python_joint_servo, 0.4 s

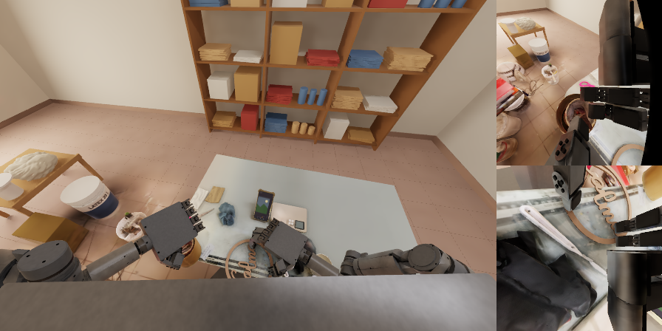R joints 132 -79 -52 46 -85 -68 -4, 230 -79 21, -13 15 -98, -98 -14 11, 91, tips -105 -30 155, -156 -124 149, -137 -146 145, -51 -80 43, -34 -101 43. L joints -140 -49 9 131 25 -54 131, 256 252 178, 12 48 -87, 99 -16 5, 13, tips -108 64 135, -104 82 127, -75 91 131, -47 84 41, -28 103 40. Torso joints 28. Base. Camera 35 -1 808, 68 0 -74, -2 -100 -1
right.servo_j([2.302, -1.383, -0.900, 0.811, -1.485, -1.188, -0.074])
right.gripper.move(0.091)
right.move_thumb(-0.105, -0.030, 0.155)
right.move_index(-0.156, -0.124, 0.149)
right.move_middle(-0.137, -0.146, 0.145)
right.move_ring(-0.051, -0.080, 0.043)
right.move_little(-0.034, -0.101, 0.043)
left.servo_j([-2.444, -0.853, 0.165, 2.281, 0.432, -0.934, 2.295])
left.gripper.move(0.013)
left.move_thumb(-0.108, 0.064, 0.135)
left.move_index(-0.104, 0.082, 0.127)
left.move_middle(-0.075, 0.091, 0.131)
left.move_ring(-0.047, 0.084, 0.041)
left.move_little(-0.028, 0.103, 0.040)
torso.move(0.028)
base.move(0.000, 0.000, 0.000)

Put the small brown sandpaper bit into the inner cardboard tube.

right.servo_j([2.300, -1.381, -0.896, 0.815, -1.481, -1.189, -0.081])
right.gripper.move(0.089)
right.move_middle(-0.136, -0.146, 0.145)
right.move_ring(-0.051, -0.080, 0.042)
left.servo_j([-2.509, -0.867, 0.218, 2.269, 0.414, -0.943, 2.259])
left.gripper.move(0.011)
left.move_index(-0.105, 0.083, 0.127)
left.move_ring(-0.047, 0.084, 0.040)
left.move_little(-0.029, 0.104, 0.040)
